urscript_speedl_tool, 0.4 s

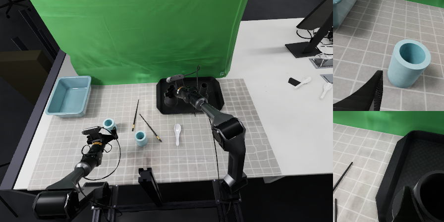R 14 777 646, -36 65 67, 92 10 39, 44. L -344 834 422, -7 50 86, 98 -14 16, 95. Camera 950, -2 84 54, 100 2 0

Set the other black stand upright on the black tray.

speedl(in_tool([-0.077, 0.009, 0.084, -0.01, -0.01, -0.13]), a=5) # right
rq_move(255) # right
speedl(in_tool([-0.024, -0.013, -0.009, 0.00, 0.01, 0.23]), a=5) # left
rq_move(14) # left
